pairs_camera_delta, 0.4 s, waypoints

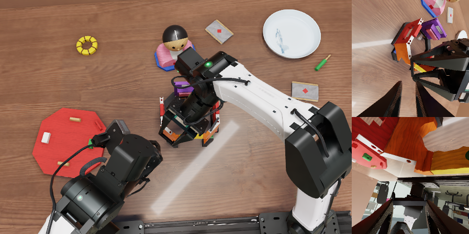R -18 49 738, -56 66 50, 77 64 2, 42. L -53 71 689, 32 -30 90, 63 -64 -44, 18. Camera 850, -2 -33 -94

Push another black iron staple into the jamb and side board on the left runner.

R: position x=-11 y=+0 z=-11 rotation rx=-3.1 ry=+0.2 rz=+5.1 grip=-42 | L: position x=+0 y=+0 z=+0 grip=+1
